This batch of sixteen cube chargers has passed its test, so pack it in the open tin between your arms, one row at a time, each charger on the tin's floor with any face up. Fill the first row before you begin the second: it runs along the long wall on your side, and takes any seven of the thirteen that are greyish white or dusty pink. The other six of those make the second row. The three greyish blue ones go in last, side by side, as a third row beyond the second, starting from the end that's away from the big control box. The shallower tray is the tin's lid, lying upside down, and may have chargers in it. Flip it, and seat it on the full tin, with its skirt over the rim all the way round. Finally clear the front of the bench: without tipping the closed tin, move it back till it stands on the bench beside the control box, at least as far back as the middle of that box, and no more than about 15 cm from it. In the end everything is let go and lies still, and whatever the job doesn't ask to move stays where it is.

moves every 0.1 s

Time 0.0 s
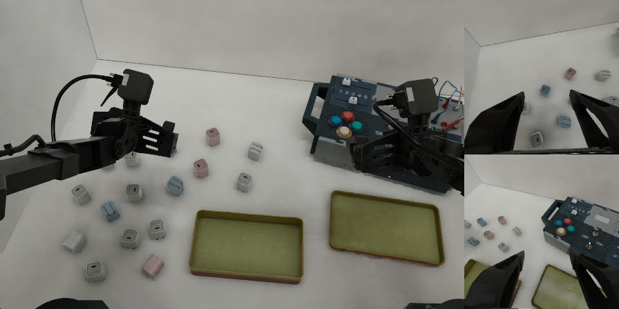C556 R564649360472563573596511527067 L465664378514563576596512473067

R487504506493500504484 L491509501495502505485
R473507513487500507484 L483518501491504509485
R475503513490500506492 L483514504493503508492
R470503513489499505500 L479512506492503508500
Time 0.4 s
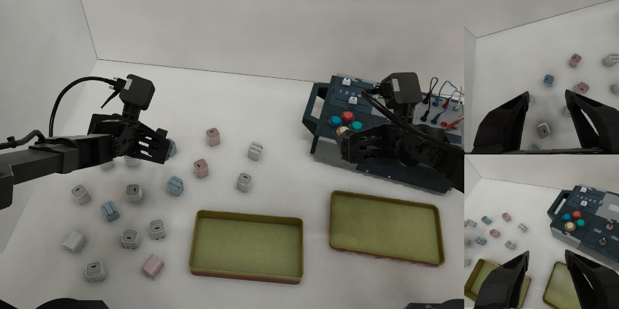C556 R558653362469570564595521523052 L462670377511572568593517467053

R466505515486500507500 L476514505490505509500
R471503513489499505500 L479511505492503507500
R470505512488501505500 L477511504492502505500
R466509513486503505500 L475513502490504507500
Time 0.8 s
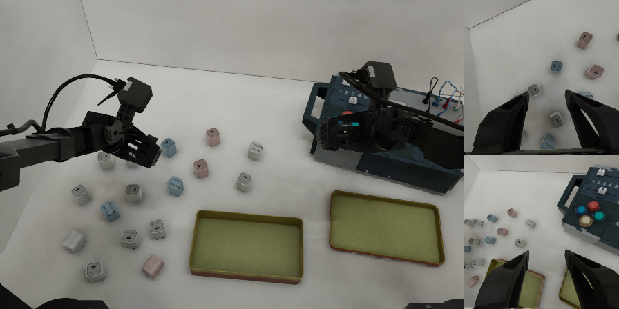C556 R550657366466579552594530516052 L455676376507581558588522457053

R470506510489501504500 L479509503492502505500
R469507510489501502500 L476511501491503506500
R467510511486504502500 L474512499489505507500
R471509508489502501500 L476509500492504505500
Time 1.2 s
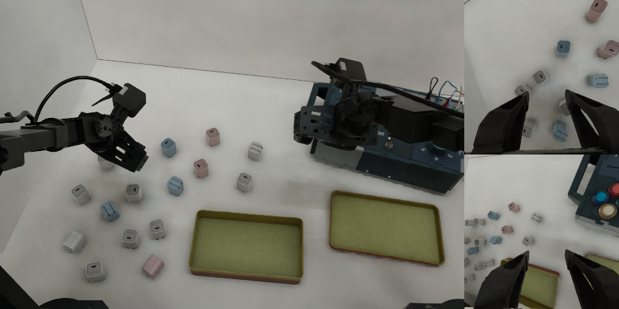C556 R540663369466586538594535506052 L447682375504589546583523449053

R471510507489503500500 L474509498491504505500
R468514507487506500500 L472511496489505505500
R473510505490504500500 L476508497491503504500
R472512504490504498500 L474508495490504504500
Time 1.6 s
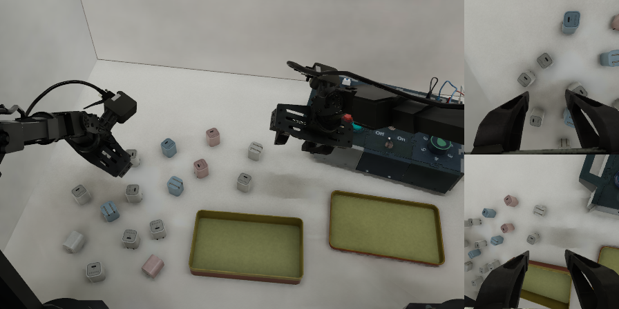C556 R532669370469592526594534493052 L439687372501594533578520440053

R470516505488507497500 L472509492488506504500
R474512504491505497500 L476507494491504503500
R473513502491505496500 L473506492490503502500
R472517502490507494500 L471508489488505502500
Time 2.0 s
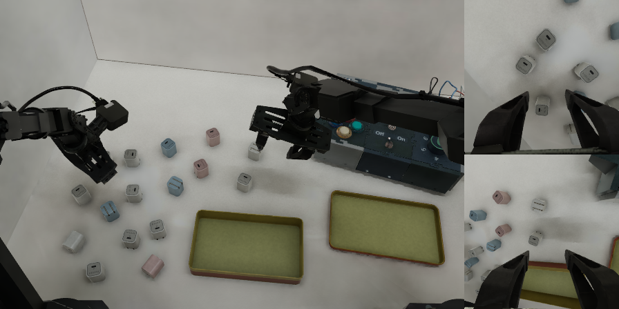C556 R525678371477596514594526479052 L431691367499598519572513432053

R476512501493505495500 L475505492490504501500
R477512499494505495500 L476504491490503501500
R478512500494507495500 L477503490490504501500
R479513499494507494500 L476504488490504500500
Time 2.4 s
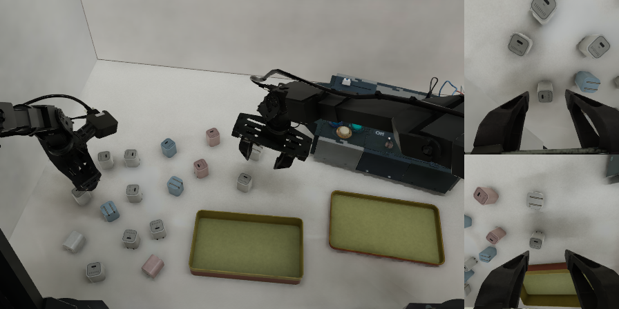C556 R520686370486599505593515467052 L424694362499600504567504426053

R483505500498503496500 L482501494494502500500
R485502501499503497500 L489498500
R486501501500503497500 L495496503
R486501500500503497500 L496496504
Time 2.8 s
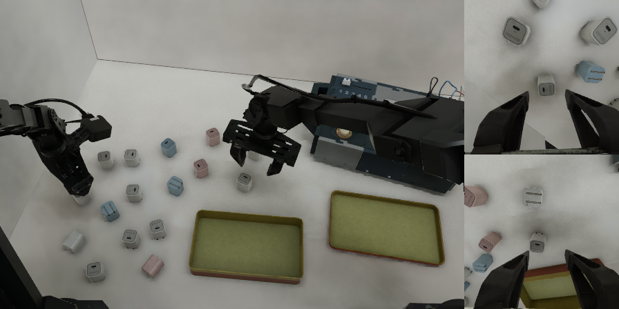C556 R517691370492600501592508462052 L421695361499600500566501425053

R487499500500502498500 L497496504
R487497500500502499500 L497496503
R488497501500502499500 L498497503
R488497501501502499500 L499497502
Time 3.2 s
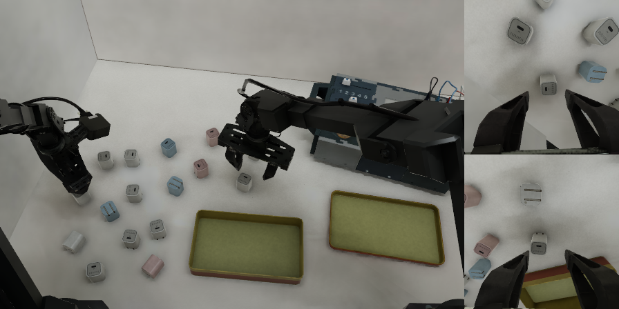C556 R515694369496600498591503458052 L421694361499600500566501425053

R488497501501502498500 L499498501
R489495501
R490492501
R491490502
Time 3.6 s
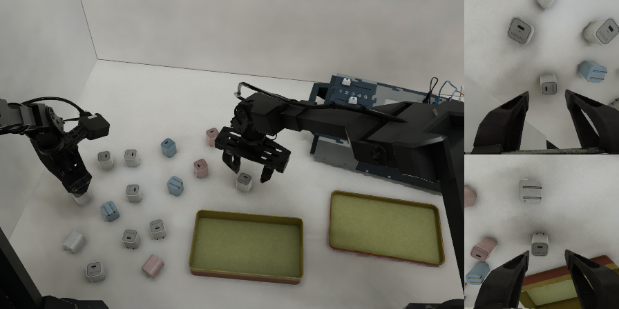C556 R514695369498600497590500456052 L420694361499600500566501425053

R492490503
R492490503
R494491502
R496493501
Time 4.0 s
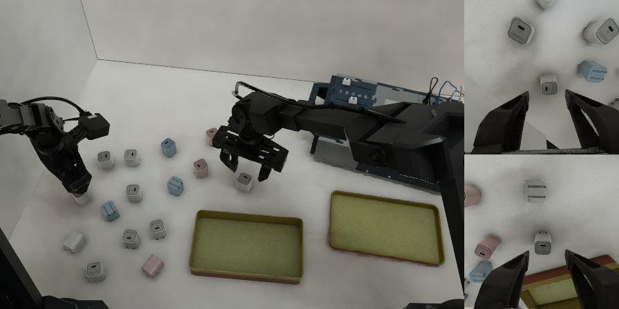C556 R513695369498600498590501457052 L420694361499600500566501425053

R497493502
R497493502
R498494502
R499497501
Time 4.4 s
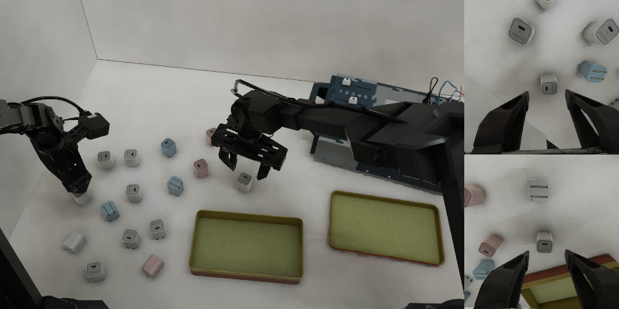C556 R512693369497600499590502457052 L420694362499600501566501425053

hold
hold
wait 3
L502506497500496500500
L504511496500493500500
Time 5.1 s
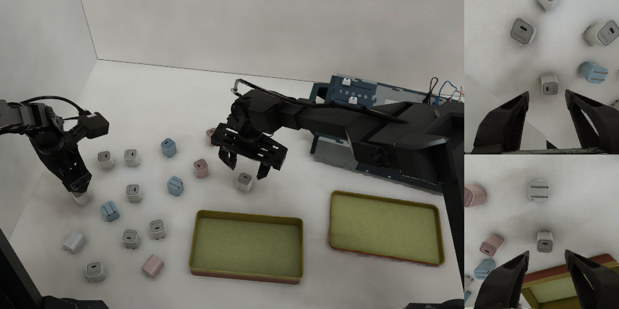C556 R512693369497600499590502457052 L420694362498600502568502427053

L503519494500495500495
L503526492498498499495
L504525491497499499493
L504520492497500499500
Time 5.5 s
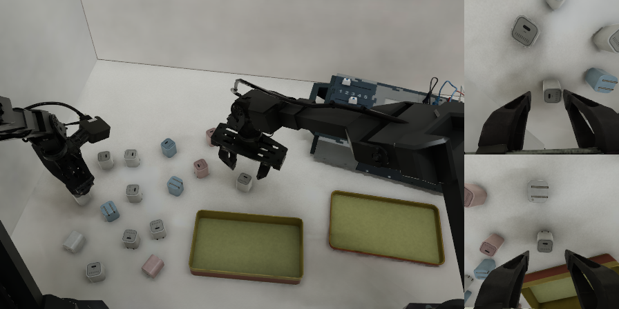C556 R512693369497600499590502457052 L420699362498600503570504429046

L503514492497500499500
L503512491497500499500
L503512491497500499500
L503512492497500499500
L503512491497500499500
L503512491497500499495
L503512491497500499495
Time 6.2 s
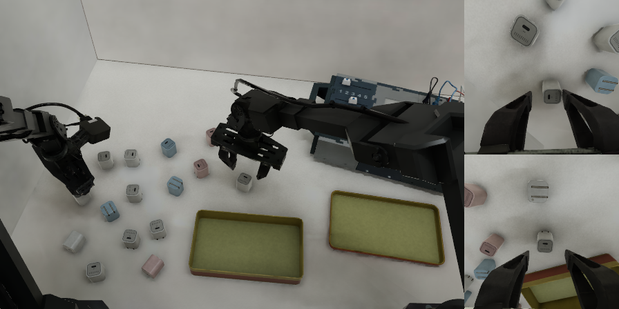C556 R512693369497600499590502457052 L420699362499600503571503429043

L503512492497500500500
L502512492497500500500
L503512492497500500500
L502512492497500500500
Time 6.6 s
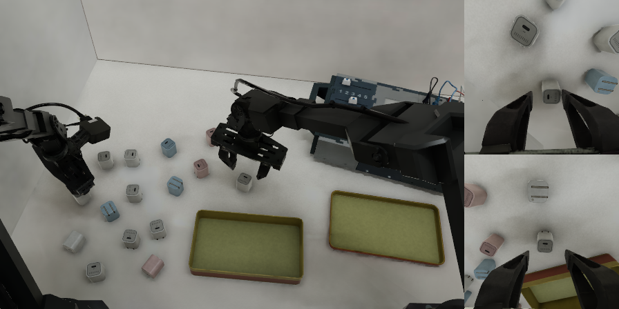C556 R512693369497600499590502457052 L421699362498600503571503430042

L502512492497501500500
L503512492497501499500
L503512492497501499500
L502512492497500500500
L502512492497500500500
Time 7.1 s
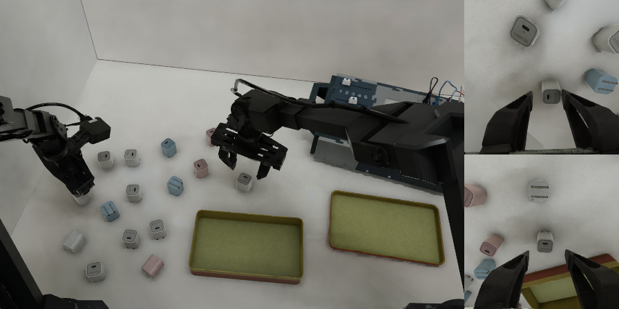C556 R512693369497600499590502457052 L421699362498600503571503429041

L503512492497500499494
L503512492497501499494
L502512492497500500495
L502512492
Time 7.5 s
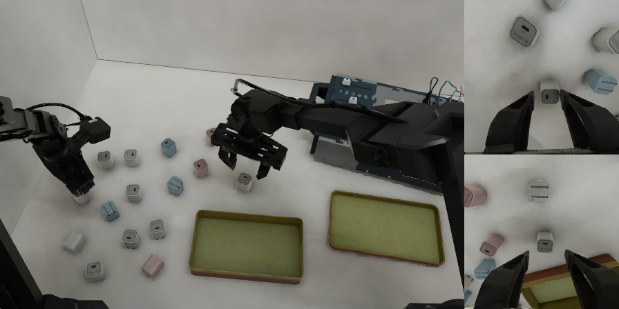C556 R512693369497600499590502457052 L421699362499600503571503430037

L502512492
L502512492
L502512492497501499479
L502512492497501499479
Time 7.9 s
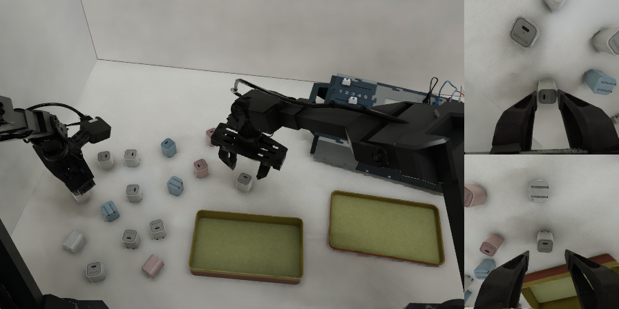C556 R512693369497600499590502457052 L421699362499600503571503430023

L502512492497501500488
L501512492
L501512492
L501512492497500500500
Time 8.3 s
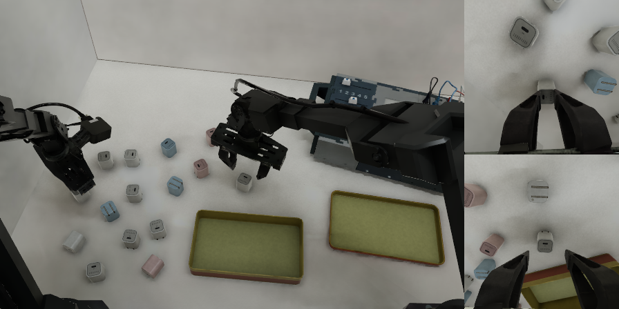C556 R512693369497600499590502457052 L421699362499600503571503430017

L501512492497500500500
L501512492497500500500
L501511492497500500500
L501499492497501500500
L501486492497501499500
L506476490495506499500
L510469490494511498500
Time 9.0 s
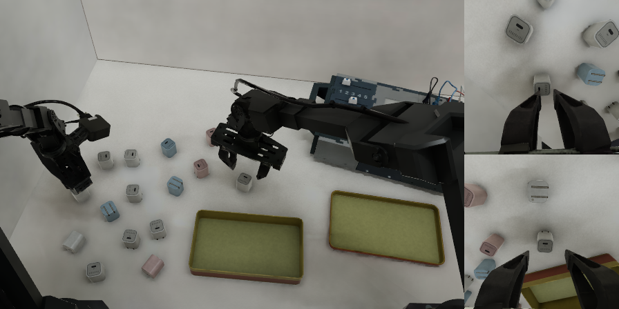C556 R512693369497600499590502457052 L421694360499600499568500427016

L522476487493515498500
L532484484493516497500
L528493488495512498500
L530498483494511498500
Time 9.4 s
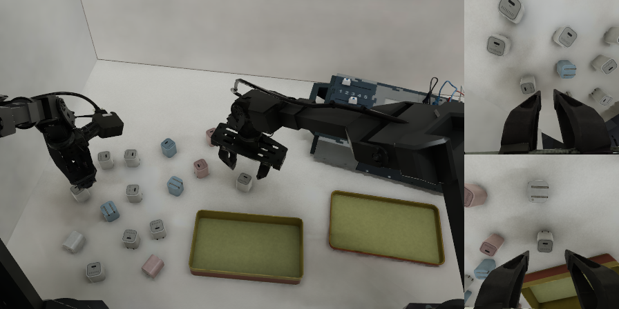C556 R512693369497600499590502457052 L429687357501600494556494418016

L533501478493511498500
L536501477493512498500
L539501476494512498500
L539502475493512498500
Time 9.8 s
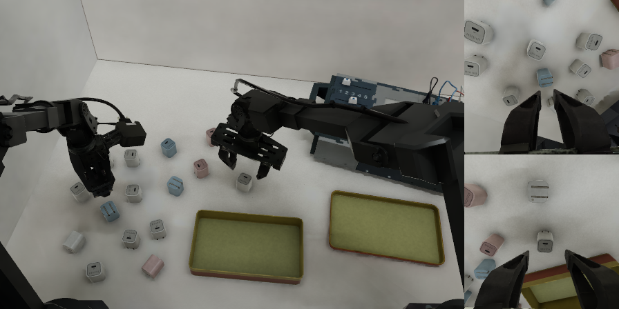C556 R512693369497600499590502457052 L440686352502599488545488412016

L537503475493512498500
L537503475493512498500
L537503475493512498500
L535503475493512499500
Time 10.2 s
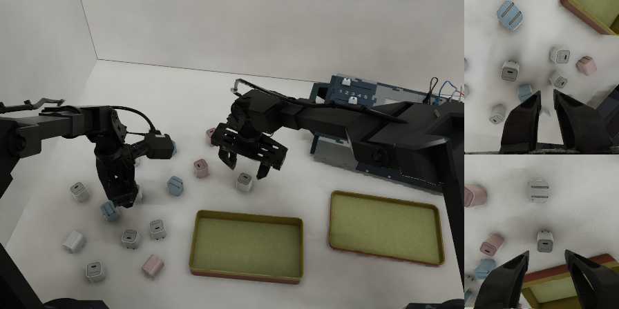C556 R512693369497600499590502457052 L453686346502598482533482407016

L535503474493512499500
L537503474493512499500
L534503474493511499500
L534504473492511499500
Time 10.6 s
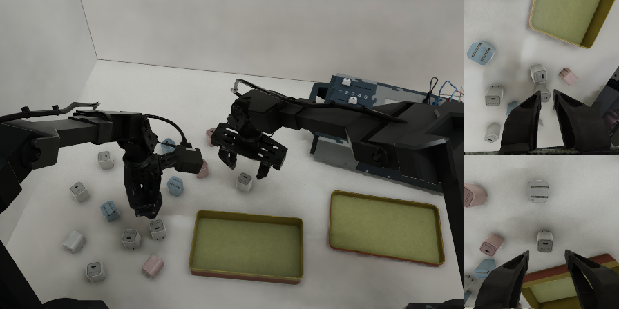C556 R512693369497600499590502457052 L465686340501597477519477405016

L535505472492512499500
L534505474492511499500
L533507475492511499500
L530507479493510499500
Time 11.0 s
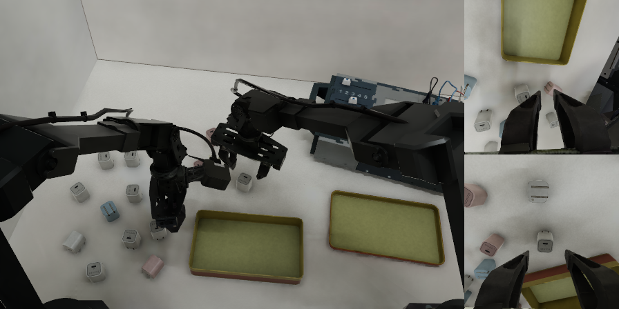C556 R512693369497600499590502457052 L477686333500596470507471405016

L526507481494509500500
L522506484495508500500
L515506487496506500500
L511506488496506500500
